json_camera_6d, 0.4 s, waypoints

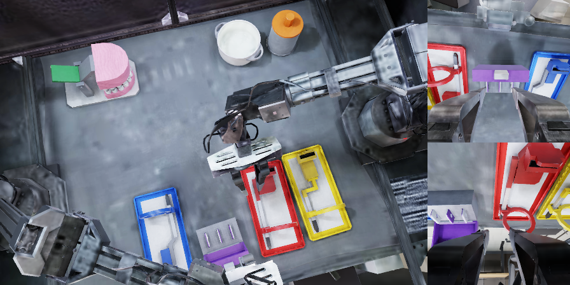R 84 101 763, 20 74 64, 95 -30 5, 22. L 36 255 704, -5 9 99, -94 32 -8, 35. Camera 887, -1 -24 -97
{"right": {"position": [0.084, 0.101, 0.763], "rotation": [-0.230, -0.600, 0.766, 0.952, -0.301, 0.050], "gripper": 0.022}, "left": {"position": [0.036, 0.255, 0.704], "rotation": [0.327, 0.943, -0.064, -0.944, 0.322, -0.077], "gripper": 0.035}}

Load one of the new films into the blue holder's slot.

{"right": {"position": [-0.009, 0.192, 0.761], "rotation": [-0.266, -0.670, 0.693, 0.950, -0.305, 0.070], "gripper": 0.022}, "left": {"position": [0.036, 0.255, 0.704], "rotation": [0.327, 0.943, -0.064, -0.944, 0.322, -0.077], "gripper": 0.036}}
